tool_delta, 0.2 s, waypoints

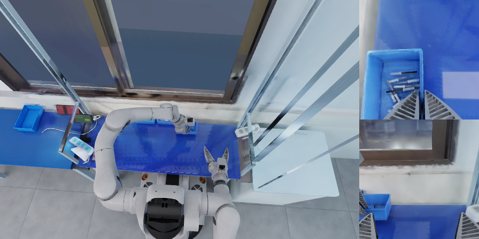R 234 1219 438, 3 39 92, 100 2 -4, 119. L 69 1348 605, 31 95 6, -5 8 -100, 4. Camera 1415, 1 89 46, 100 -1 0

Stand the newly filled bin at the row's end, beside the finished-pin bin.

L499458512500501500496
